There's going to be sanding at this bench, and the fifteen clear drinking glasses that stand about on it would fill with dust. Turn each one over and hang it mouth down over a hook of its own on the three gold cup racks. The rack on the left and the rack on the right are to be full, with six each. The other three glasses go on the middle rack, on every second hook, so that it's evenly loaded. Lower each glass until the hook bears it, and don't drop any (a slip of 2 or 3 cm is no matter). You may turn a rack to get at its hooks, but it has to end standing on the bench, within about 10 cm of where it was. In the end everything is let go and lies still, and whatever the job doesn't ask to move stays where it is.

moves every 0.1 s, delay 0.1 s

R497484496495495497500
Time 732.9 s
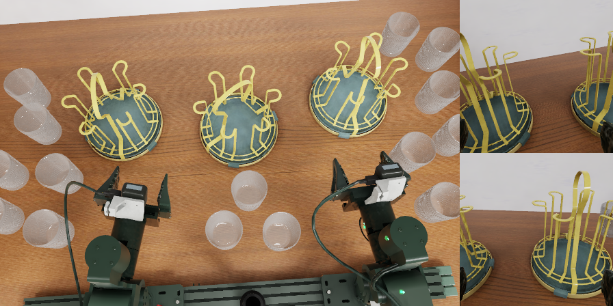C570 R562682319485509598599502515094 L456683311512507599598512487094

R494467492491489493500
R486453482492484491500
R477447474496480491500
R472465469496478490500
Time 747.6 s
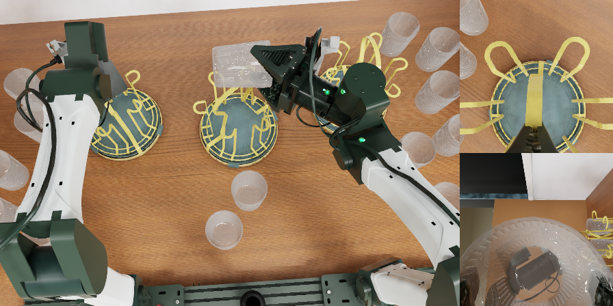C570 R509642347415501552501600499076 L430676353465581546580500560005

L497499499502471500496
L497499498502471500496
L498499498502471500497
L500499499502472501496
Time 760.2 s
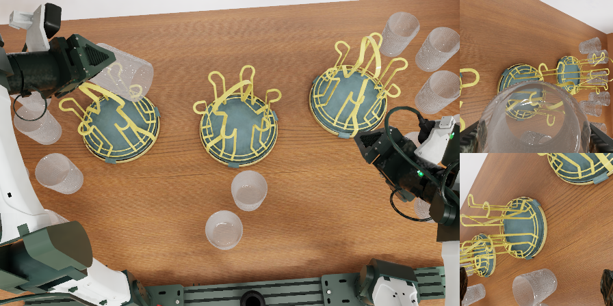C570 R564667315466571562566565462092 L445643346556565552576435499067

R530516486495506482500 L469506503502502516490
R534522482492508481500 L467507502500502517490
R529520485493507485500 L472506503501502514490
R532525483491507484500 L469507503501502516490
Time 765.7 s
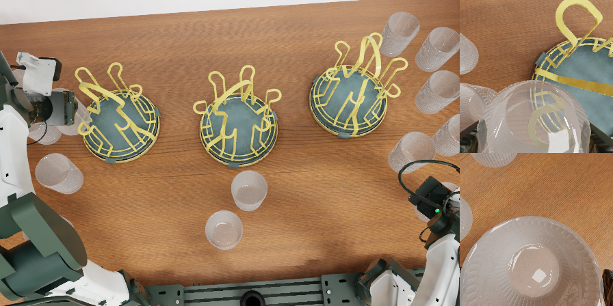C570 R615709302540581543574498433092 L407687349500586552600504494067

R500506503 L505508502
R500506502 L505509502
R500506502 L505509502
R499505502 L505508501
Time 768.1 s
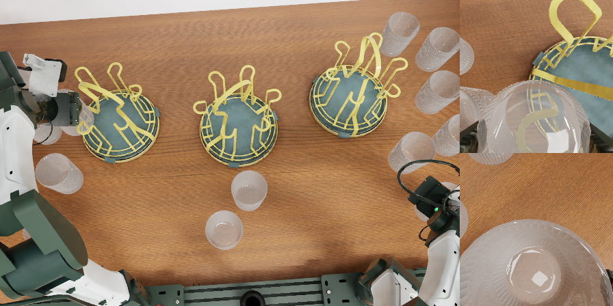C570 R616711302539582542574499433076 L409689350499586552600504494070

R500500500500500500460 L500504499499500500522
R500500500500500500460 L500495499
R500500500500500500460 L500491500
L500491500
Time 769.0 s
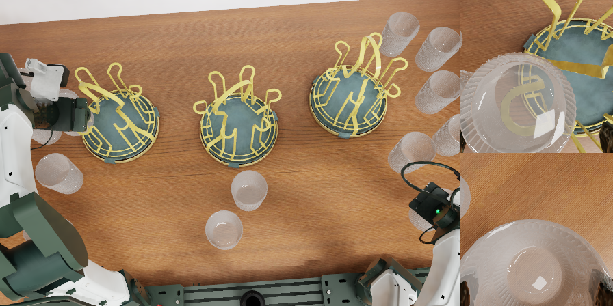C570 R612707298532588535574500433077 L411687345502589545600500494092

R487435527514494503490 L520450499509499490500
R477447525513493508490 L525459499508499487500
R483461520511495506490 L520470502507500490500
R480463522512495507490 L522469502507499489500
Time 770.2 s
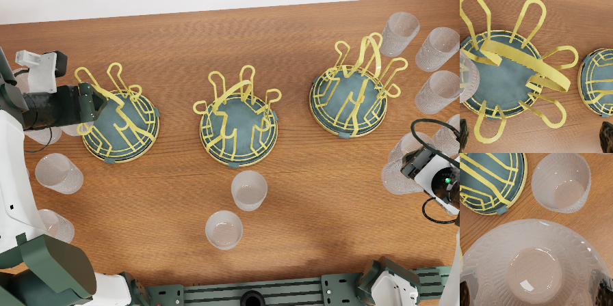C570 R588678312494585553576538447077 L431667340531580551593464500092

R465467520512493517490 L529474497505499482500
R462466520512492518490 L531475495504499480500
R467468519511493516490 L527479495504500483500
R465466519512492517490 L529479494504500481500
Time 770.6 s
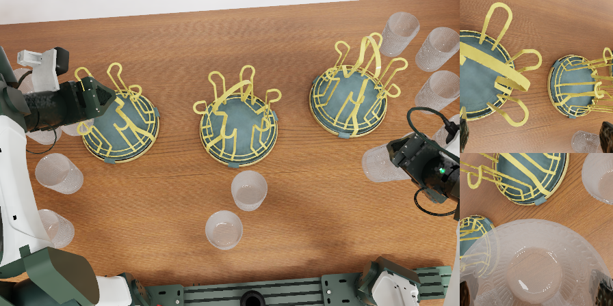C570 R579674316480580556572551453077 L437663339540574554587451501092

R462464521513491519490 L531478494504500480500
R467466518512492516490 L527480496504500483500
R464465517512492518490 L528478496504500482500
R461463518512491520490 L530477495504499480500
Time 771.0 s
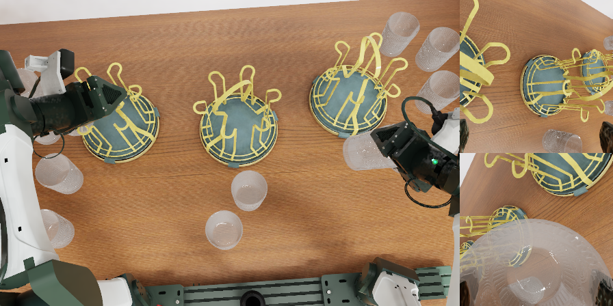C570 R569669321464572560565565461077 L445660338551565556578437502092

R466467515511492518490 L526480495503500482500
R463469512509491519490 L527478494502500481500
R460468513509491521490 L529478494503500479500
R464474509507491518490 L526480494502500482500
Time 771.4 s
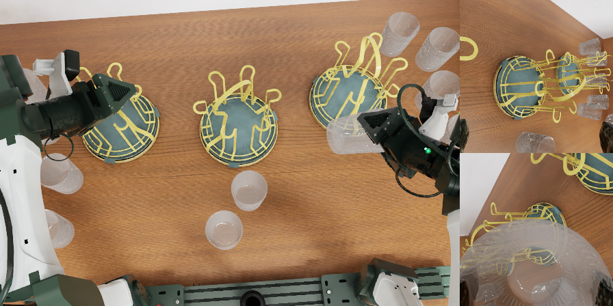C570 R559661327450558564557578474077 L452656338559555559567426502092

R462478507504491520490 L528479492501500481500
R460480508504490521490 L529478493501500480500
R464482506503491519490 L525482492500500481500
R463483504501491519490 L526482490499500480500
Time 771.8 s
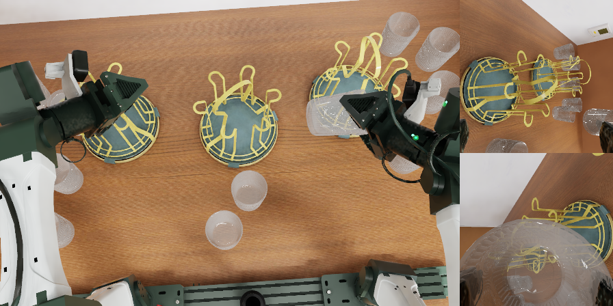C570 R549655332437544564544588484077 L460652337566544561555416501092

R461482506502490520490 L528481491499500479500
R464483505502491518490 L527483491498501481500
R463485504499491518490 L527484490496501481500
R461484506500491518490 L527485492496500481500
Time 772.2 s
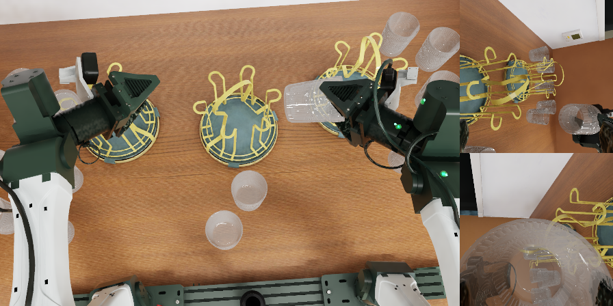C570 R539651335428530562532594491077 L467649337571532563543410498093

R462483507501491517490 L527485491496500481500
R463487507499492516490 L527486492494500481500
R462488510499493515490 L526488495494499481500
R461487512500493515490 L525490498494499482500
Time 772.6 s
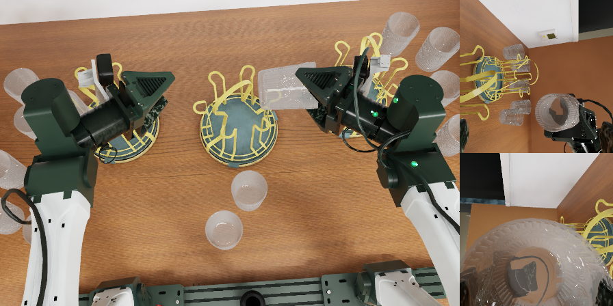C570 R525645339417512555514599500077 L477644335576516563525403494093

R475492509498496511490 L515494499493498487500
R476495511497499508490 L516495504493497487500
R472492515500500506490 L521492509497496487500
R466489518502500506490 L525494511497497486500
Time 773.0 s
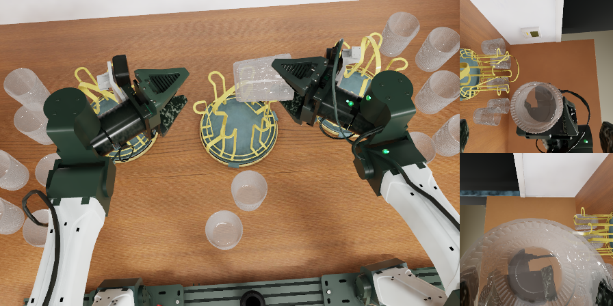C570 R516645342414506550506600497077 L484642336578508562513401496093

R475484516504501505490 L516501511494496488500
R488474511506503504490 L512508517492496492500
R497469506508503504490 L512507518495496495500
R499469504509502503490 L514505519497497497500
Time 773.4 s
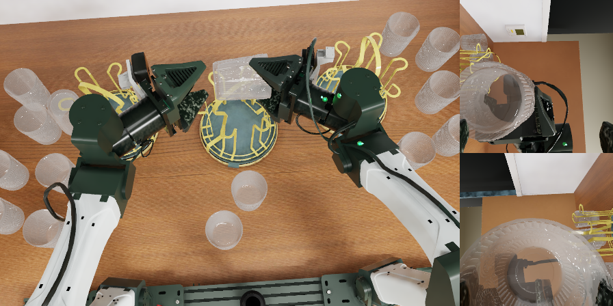C570 R509649346414507550504600493077 L491641338578501563503400499093

R499472503508501503490 L512501517499497498500
R498472502508500503490 L510497515500497498500
R497472500508499503490 L511493511
R496475498508498503490 L513491508502501498500
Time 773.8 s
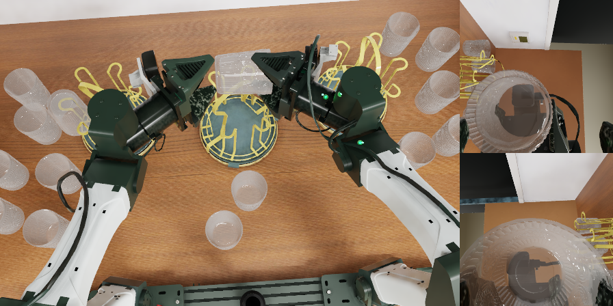C570 R510647348415506553503600494077 L494645343575502566501400502093

R496483497505498502490 L512491508503502499500
R499495498 L508489510503500499500
L507488510504499499500
L505487509504499499500
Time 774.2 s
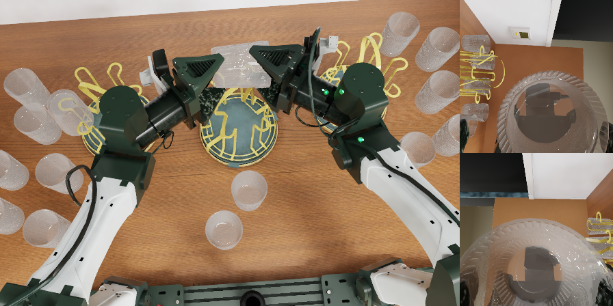C570 R508642347414501551501600500077 L498646344577503564500400503093

L502488508504499499500
L501487507504499499500
L501487506504499499500
L501488505503499499500
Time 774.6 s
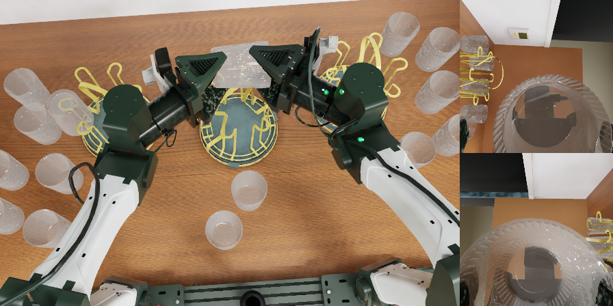C570 R508642347414501551501600500077 L499646344576502565500400503093

L501488505503500499500
L500490504
L500495502
L500498501
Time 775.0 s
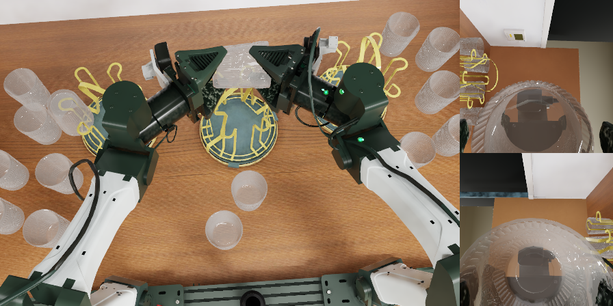C570 R508642347414501551501600500077 L499643346576500565499400501093

hold
hold
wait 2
L499500500500500500460
L499500500500499500460
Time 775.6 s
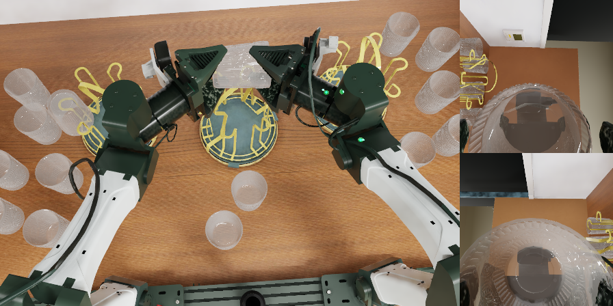C570 R508642347414501551501600500077 L499643346576500565499400500072

L499500500500499500460
L499500500501500500460
L499500500501500500460
L500500500500500500460
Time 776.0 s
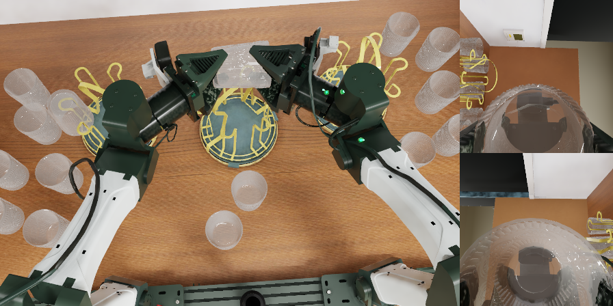C570 R508642347414501551501600500077 L499643346576500565499400501068

hold
hold
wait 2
R500501500500500500517
R500501500500500500517
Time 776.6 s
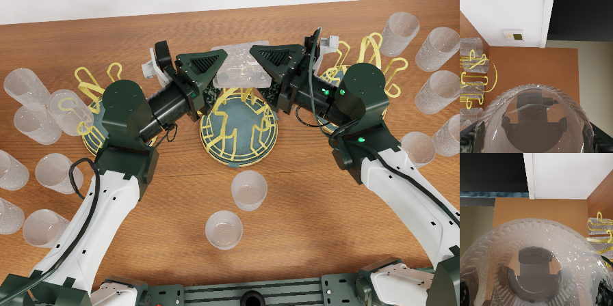C570 R508642347414501551501600500077 L499643346576500565499400500068

R500501500500500499515
R500504501
R500505501
R499506501
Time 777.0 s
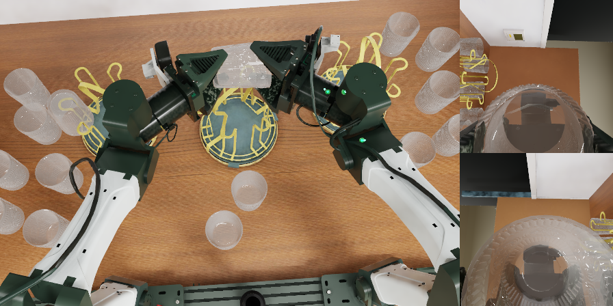C570 R508640347414500551500600501092 L499643346576500565499400501068

R513505499 L490499497
R526503497500499499500 L480499495
R531492493506494494500 L470500491501501505490
R530485489510490490500 L463501487501503510490
R519487478516486487500 L463499486503504516490
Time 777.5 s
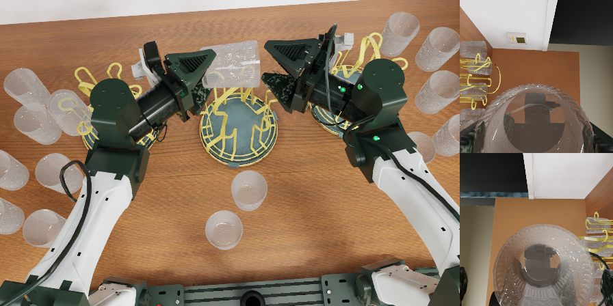C570 R517640347414504550505600500092 L490646346574507567502400508068

R507492468521482486500 L469488484508507519490
R501507464521481485500 L474474484515509520490
R501515468521482485500 L476468485519510521490
R502517472522483485500 L477471486518511522490
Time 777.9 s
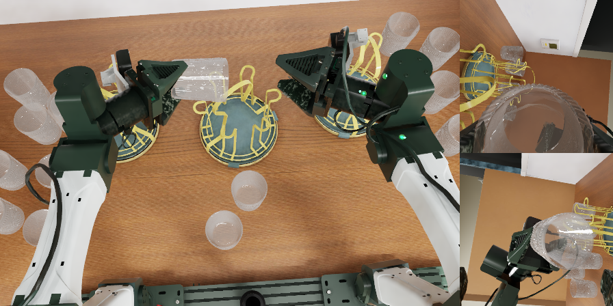C570 R519640339408509538515598514092 L479650344573524564518403516068

R502518475523483485500 L478475488517511522490
R502516477525483486500 L478478492517511522490
R502513479527483487500 L478484496515510522490
R502514481528483487500 L478490498513510522490
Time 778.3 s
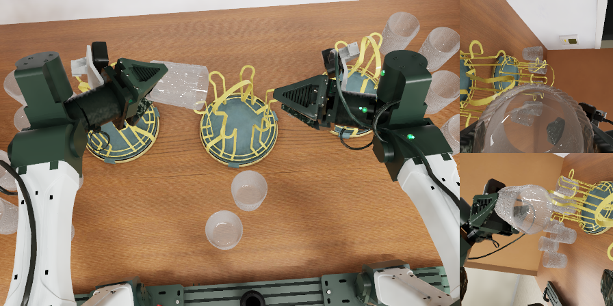C570 R520648329405522522528591530092 L469646340570538561541409510068

R503515484528483487500 L477490499513509522490
R503518488529482487500 L476491500513508523490
R502521491528482488500 L475492500512508523490
R502522492528482488500 L475494500510508523490
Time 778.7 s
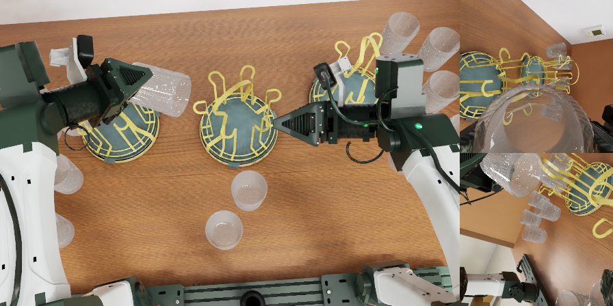C570 R521652322406531512533582548092 L462646339565549558557418505068

R502523492527483488500 L474495501509507523490
R502525492526483487500 L474496501508507522490
R502528492524484486500 L473497501508506522490
R502529491523484486500 L473498500507506522490
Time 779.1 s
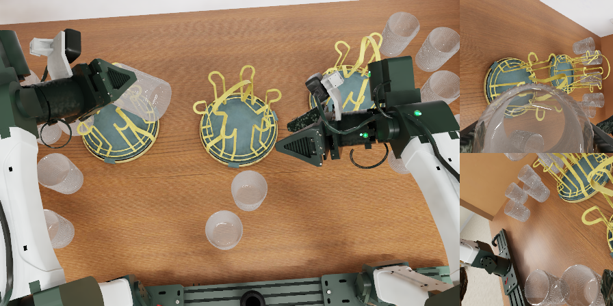C570 R523659317410542504532562571092 L453645338554562557576435499068

R501530490521484485500 L473499499505506522490
R501533489519484485500 L472499499505505522490
R502535488517484484500 L471500500504505521490
R503538486515484484500 L470502498503505521490
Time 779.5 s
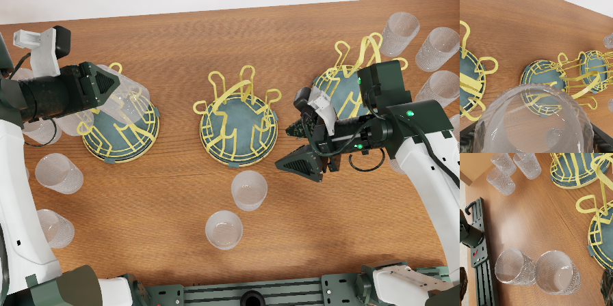C570 R523665314416554502527539588092 L444646337541571557588454495068

R503541485513484484500 L470503498503505521490
R503544484512485483500 L469506498503505521490
R503545484513485483500 L469507497502505521490
R502545487513486484500 L470513497502505521490
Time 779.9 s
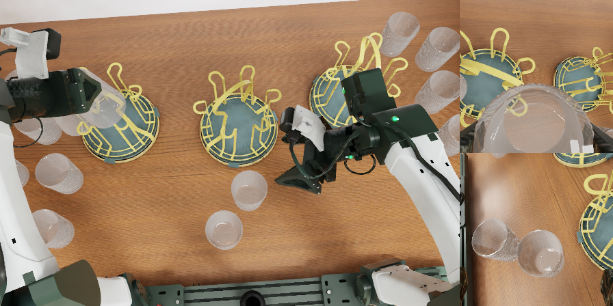C570 R523675310426567499517521596092 L434648336526578557596473492068

R502543488512487485500 L474516498501504520490
R502537490508490487500 L481517496500504515490
R501532491505493489500 L489515493500503511490
R500527493504494491500 L493511494502502509490
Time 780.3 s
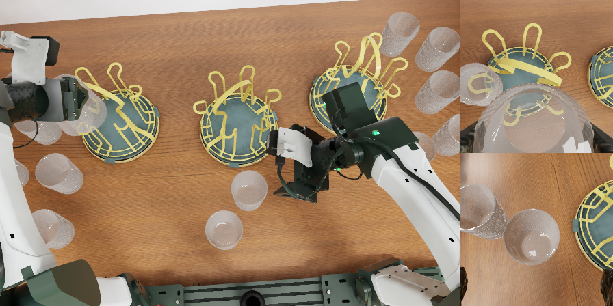C570 R522684309434575501507505600092 L427654337515582556599490489068

R499526492502495493500 L497509493502502507490
R500524492501496494500 L500505493502502505490
R500523491499497494500 L501504494502502504490
R500522491499497494500 L502503495502502504490
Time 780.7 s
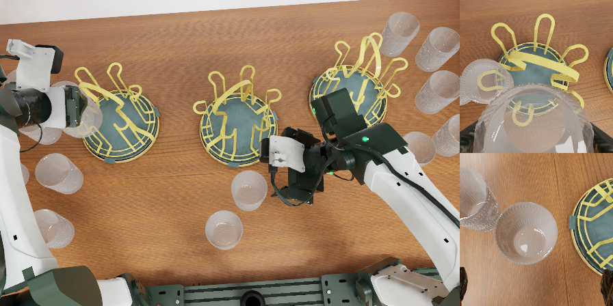C570 R521687309438578502503499600092 L425658337511583555599495489068

R500522492499497495500 L502503495502502504490
R500523492498497495500 L502503495502502504490
R501522491497498495500 L503501495503502503490
R502520491496498496500 L504498495502502502490
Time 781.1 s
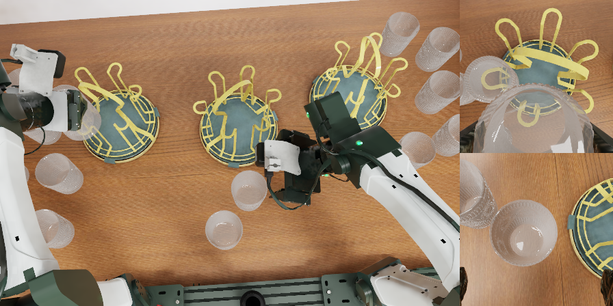C570 R520689309440580504501495600092 L424661337508583555599498489068

R503519491496499497500 L505495495502502501490
R503518492495499497500 L505494496503502501490
R503517491495499497500 L505494496503502501490
R502516491495499497500 L505494496502502501490
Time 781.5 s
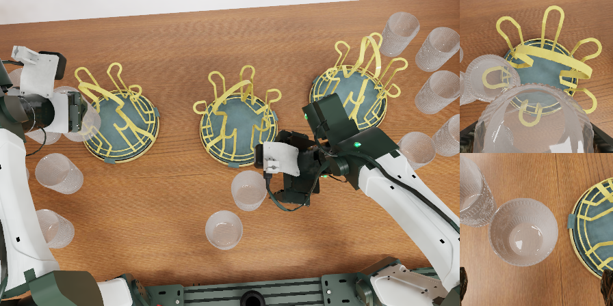C570 R520690309441580504500495600092 L424662336507583555599499489068

R502514493495499498500 L505495497
R501510496497500499500 L504497498
R500505498 L503499499
L502501499
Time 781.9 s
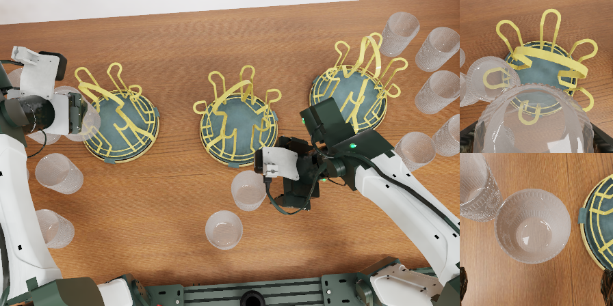C570 R521694307442582501499499600092 L424660336506582557599501488068

L502501499
L502501499
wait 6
R497505499 L500506501
R493509498 L500513501
R491513497 L499517502499500499490
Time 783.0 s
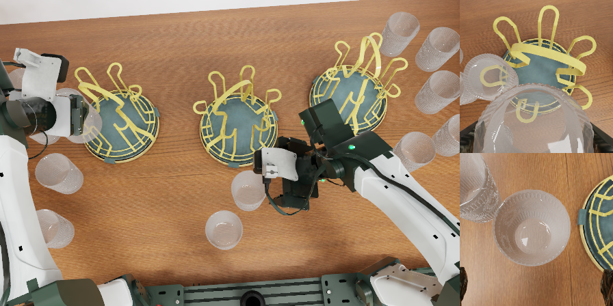C570 R519695307441581501498497600092 L425662335507583556599500487068

R491515497 L499518503
R492516498 L498518505
R492516499498502498500 L497520505500500499490
R492517500498502498500 L496523504499500498490
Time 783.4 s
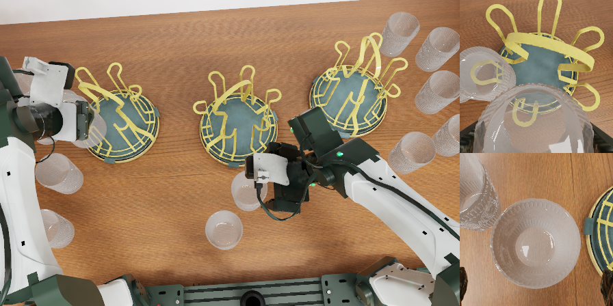C570 R516699306441581501497497600092 L425668335508583555599499487068

R492517500498502498500 L495527505498500498490
R493517500499502498500 L495532505498500498490
R493516500 L494535505497500497490
R497511500499502498500 L495528503497500497490
